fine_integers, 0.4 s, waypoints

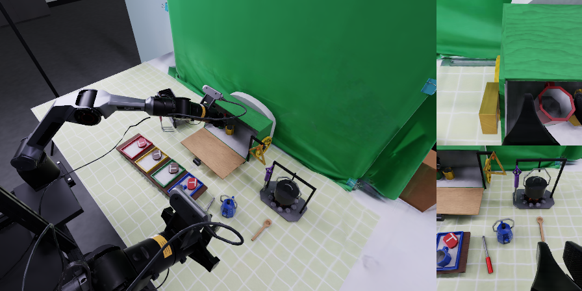R 251 -289 218, 83 2 -56, 3 -100 1, 20. L 588 43 102, 77 2 -63, 3 -100 0, 44. Camera 125 -444 698, 45 48 -75, 74 -68 0
25110,-28869,21769,-27661,-521,-14675,1994,58751,4271,10216,-28283,-448,-13374,4396

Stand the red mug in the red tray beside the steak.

25198,-28940,21472,-27761,-546,-14509,2031,58701,4208,9898,-28365,-316,-13241,3690
